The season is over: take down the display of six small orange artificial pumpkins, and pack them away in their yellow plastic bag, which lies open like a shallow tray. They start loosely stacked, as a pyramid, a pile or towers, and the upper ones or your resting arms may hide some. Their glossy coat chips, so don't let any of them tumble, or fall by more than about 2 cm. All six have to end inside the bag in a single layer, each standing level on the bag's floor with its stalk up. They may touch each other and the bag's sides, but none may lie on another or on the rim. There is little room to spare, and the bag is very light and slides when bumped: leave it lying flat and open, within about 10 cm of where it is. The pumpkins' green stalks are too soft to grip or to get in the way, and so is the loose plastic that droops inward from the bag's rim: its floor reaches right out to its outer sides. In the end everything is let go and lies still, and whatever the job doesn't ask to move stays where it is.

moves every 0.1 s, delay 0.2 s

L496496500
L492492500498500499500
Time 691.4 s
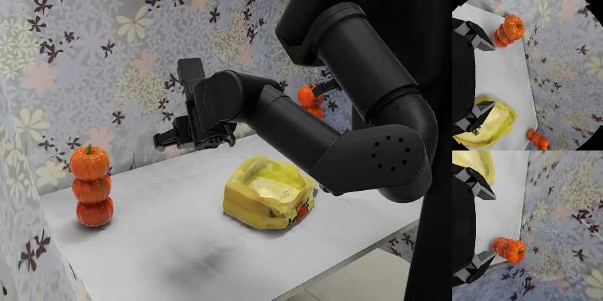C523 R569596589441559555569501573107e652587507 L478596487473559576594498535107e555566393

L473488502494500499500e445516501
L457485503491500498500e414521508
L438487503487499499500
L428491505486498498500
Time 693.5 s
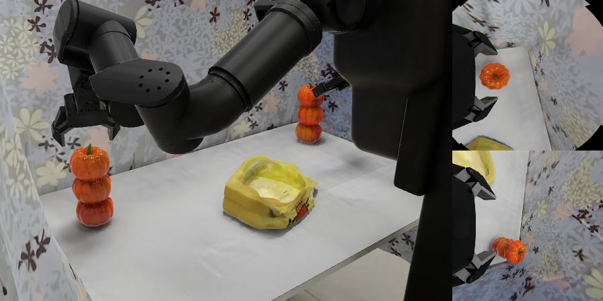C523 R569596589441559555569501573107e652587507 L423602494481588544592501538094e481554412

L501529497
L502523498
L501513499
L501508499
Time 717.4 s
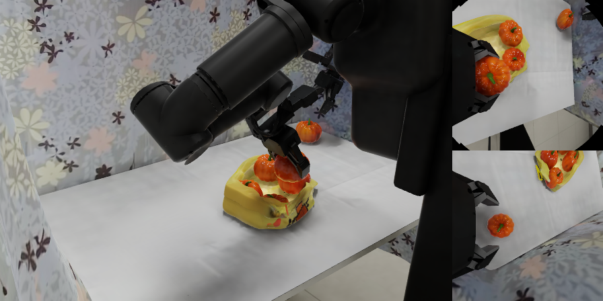C523 R573622624456588486469500595090e659546579 L542623511539588526556500417077e480565431

R498498500
R498498500
R498498501
R499498501
R499498501
R498498500
R498499500
R499499501
R499498501
R499498501
R499499500
R498499500
R498498500
R499498500
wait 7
R493508499 L499507500500502500500
R487517497 L499514500500504500500
R488530495 L497525498
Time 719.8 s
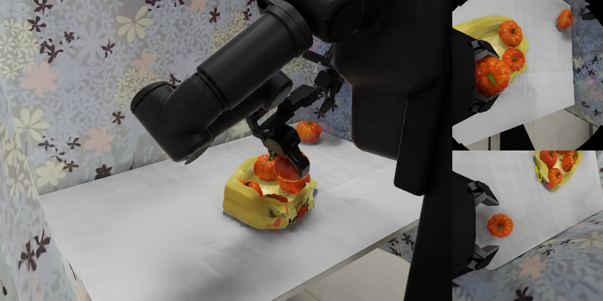C523 R572622624455588486470500595090e658548579 L543623512540588526554500416077e480565431

R492538496 L498531498
R498541497 L499532497
R501539497 L500530497
R502530498 L500523498
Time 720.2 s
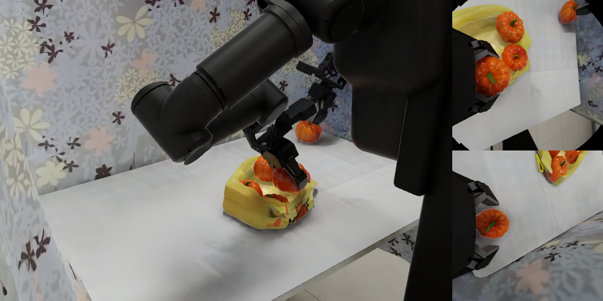C523 R567635623454588486470499595090e653553578 L542634512540588525552500415077e481566430

R502523497 L500518498
R501514499 L501510499
R501509498 L501506499
R500504498 L500502500
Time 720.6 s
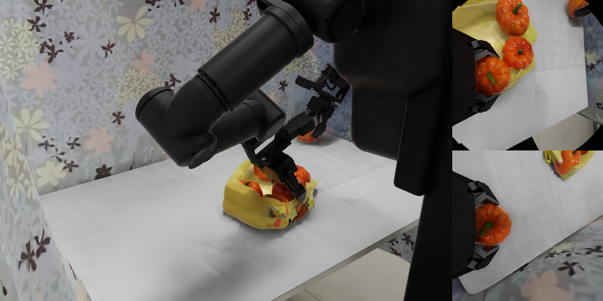C523 R568644623455588486470500595090e649557577 L542641512540588525553500415077e482567430

R500503498
R501502498
R501502498
R501502498
R501502499
R501502499
R500502499
R500502499
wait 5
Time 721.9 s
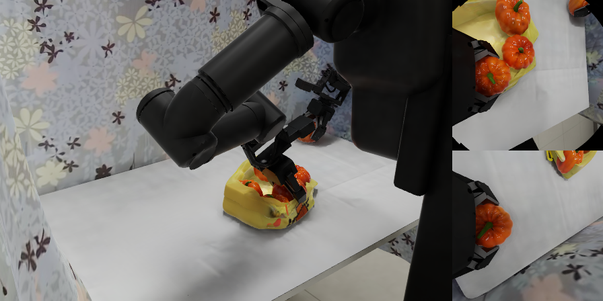C523 R568645623455588486470500595090e648558577 L542641512540588525553500415077e482567430

hold
R500499500500500500494 L500500500500500500514
R500497500500500500494 L500500500500500500512
R500494500500500500489 L500499500500500500509
R501492500500500500489 L500498500
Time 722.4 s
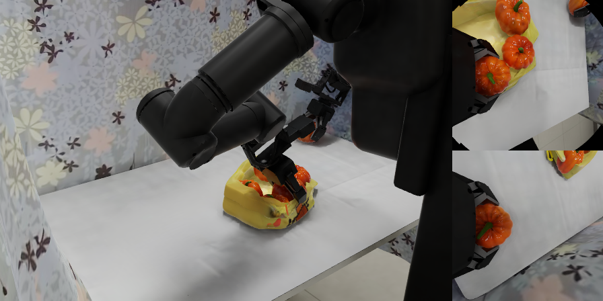C523 R568645622455588486469500595086e649558577 L542641512540588525553500415087e482567430

R500489501500500500489 L500487500
R499487501500501500489 L500477500
R498476501500501500494 L496464500
R497466499501500501494 L492456497
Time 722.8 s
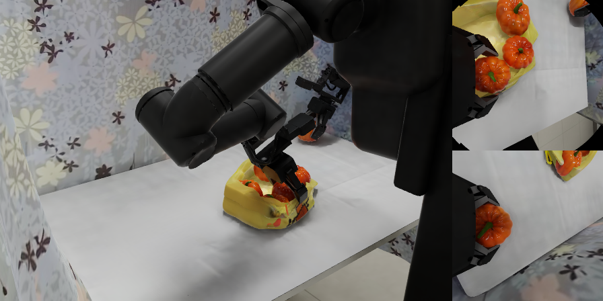C523 R568642622456588485470500595082e651556577 L542637511540588524553499415089e481565429

R490459488501499501494 L474452490501496501500
R484459475500498501504 L459452482501494501500
R473467458500497501500 L444459475501492501500
R468478447501497501500 L438465471501491501500
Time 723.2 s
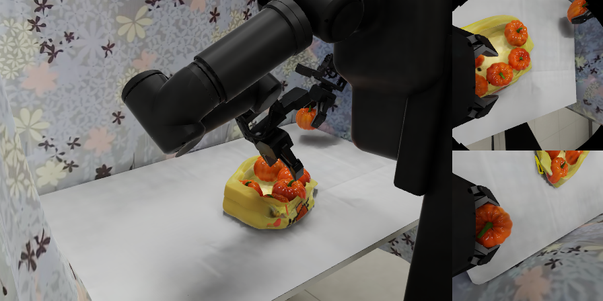C523 R565628616456588485469501595082e654552578 L533619506540588525556498417089e476550422

R464488438500496501500 L440480472500492503500
R465495436500496501500 L446492475500493503500
R465499435499496501500e479526493 L468499481499495501500
R466500434499495500500e473529491 L482503488498497501500e501474503
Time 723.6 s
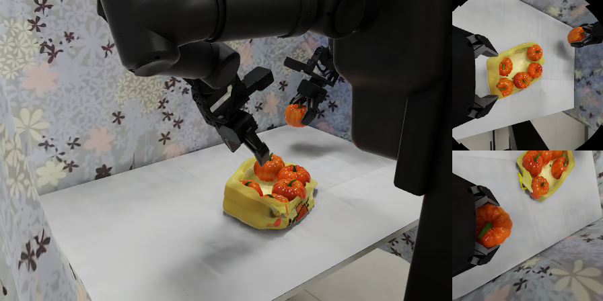C523 R552623594456589485466499594082e651555577 L511608496537587532565501424089e473519409

R465499436499496501500 L496501496e499489504
R465498436499496501500 L498501497
R466500436499496500500
R466499436500496500500
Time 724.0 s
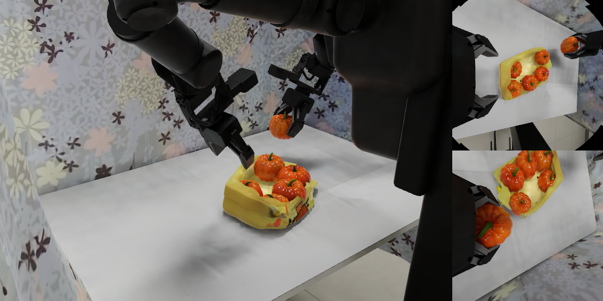C523 R538623569457588482461500592082e639565573 L507609493535588532567500426089e473508409

R466498437500496501500
R465497436499496501500
R470499444499497500500
R475500452499497500500
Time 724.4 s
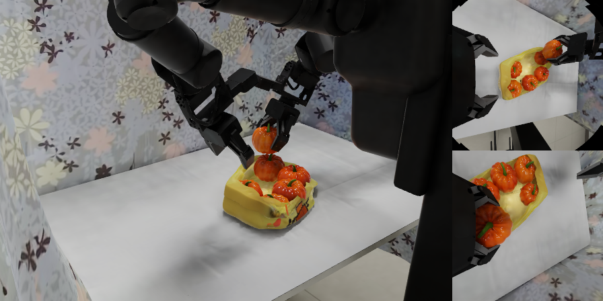C523 R523623543457588481457499590082e622574566 L506609493535588532567500426089e473508409

R486501471
R494501484
R499501496
R500501498e497498502
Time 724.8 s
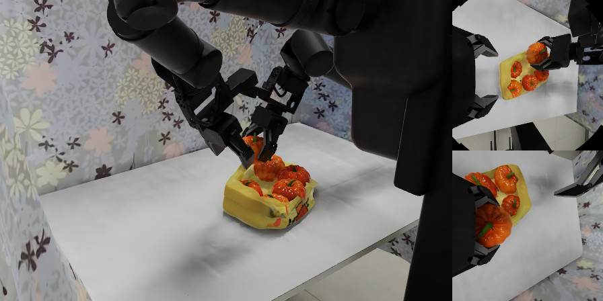C523 R516623530458588479455500589082e611578559 L507609493535588532567500426089e473508409

hold
R500499503
R500499502
hold
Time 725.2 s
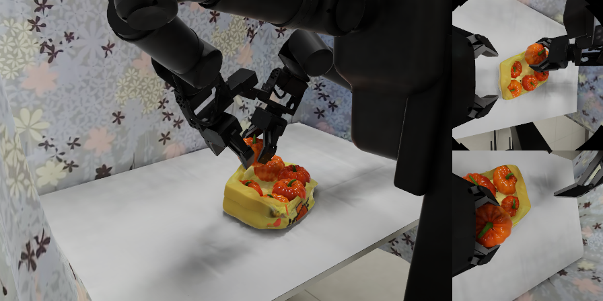C523 R516623529458588478455500589082e610578559 L507609493535588532567500426089e473508409

R501507502
R501514502
R503525501
R503531500
R504533500
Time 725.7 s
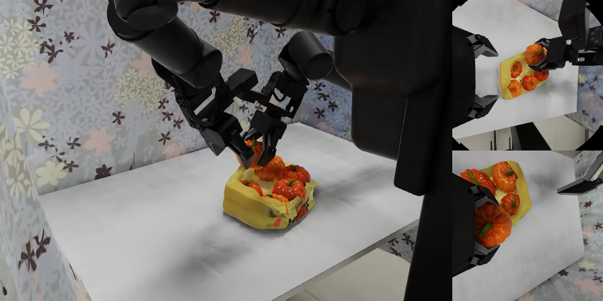C523 R516627530457588479455499589082e612579559 L507609493535588532567500426089e473508409

R503531501e504500501
R502524501e502499503
R502517502
R501509501
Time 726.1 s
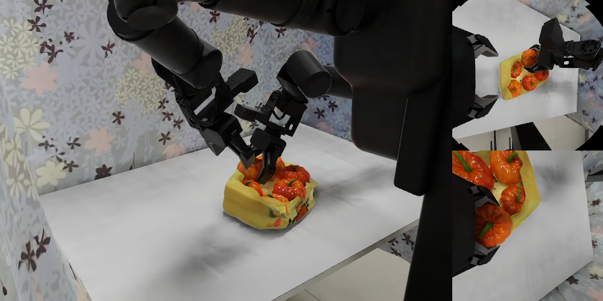C523 R516640529458588479455500589082e614580558 L507609493535588532567500426089e473508409

R501505501
R501503501
hold
hold
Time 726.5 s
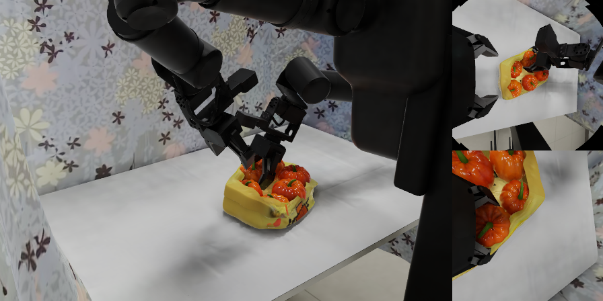C523 R516642530458588479455500589082e615580558 L507609493535588532567500426089e473508409

hold
R501500501500499500514
R501500501500499500512
R500498501501500500509
R499497500
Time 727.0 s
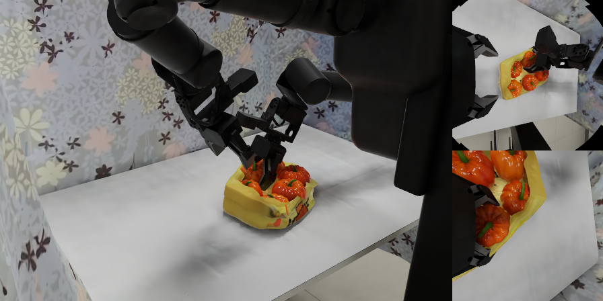C523 R517642530458588478454500589091e615580559 L507609493535588532567500426089e473508409

R499487500
R499477500
R502462504
R508453506
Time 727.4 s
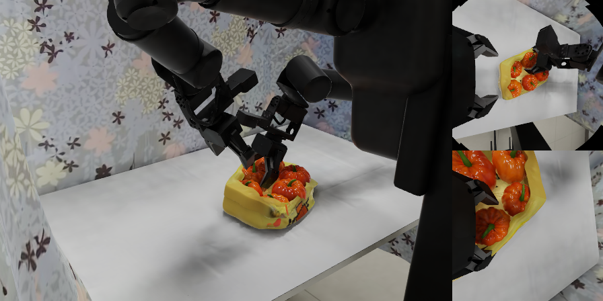C523 R517638530459589479454500589092e615579560 L507609493535588532567500426089e473508409

R518450513
R526450517e515480527
R519456515e506470535
R507459515
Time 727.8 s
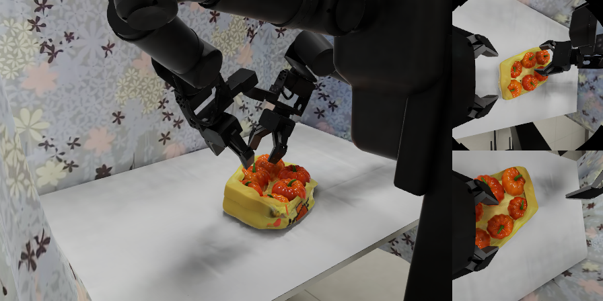C523 R526621531459588477454502589092e616575565 L507609493535588532567500426089e473508409

R500472511
R497485508
R500495503
R500498502
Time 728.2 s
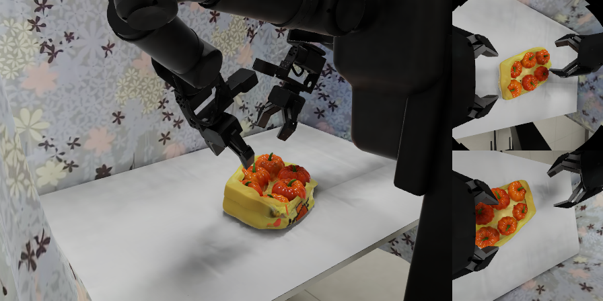C523 R527609535458588479454500589092e616567574 L507609493535588532567500426089e473508409

R500499501
hold
hold
hold
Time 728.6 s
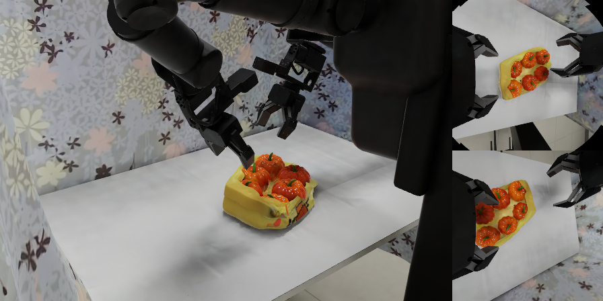C523 R527609535458588479454499589092e616566574 L507609493535588532567500426089e473508409

hold
hold
hold
hold
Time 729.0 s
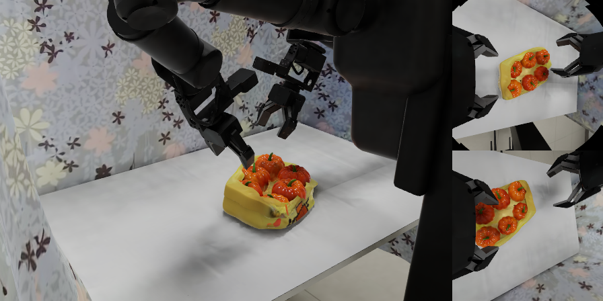C523 R528609535458588479454499589092e616566574 L507609493535588532567500426089e473508409

hold
hold
hold
hold
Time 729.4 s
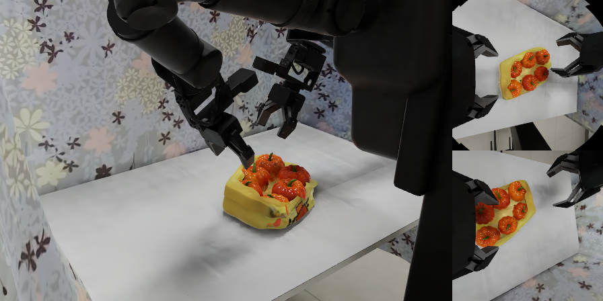C523 R527609535458588479454499589092e616566574 L507609493535588532567500426089e473508409

hold
hold
hold
hold
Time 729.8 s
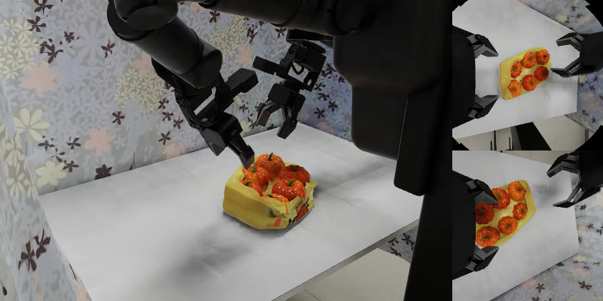C523 R527609535458588479454499589092e616566574 L507609493535588532567500426089e473508409

done
